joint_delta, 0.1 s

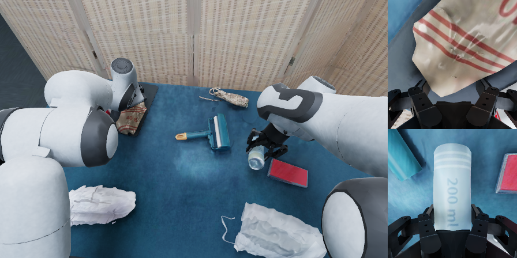R joints -1 14 -1 -127 23 123 -47, 482 -206 116, -24 33 -91, -31 -92 -25, 51. L joints 0 49 8 -93 14 157 86, 744 356 17, 26 22 -94, -65 76 -1, 70. Camera 116 -18 853, 52 6 -85, 11 -99 0

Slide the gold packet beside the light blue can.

R497503498523508449530460 L481468516449511518479501
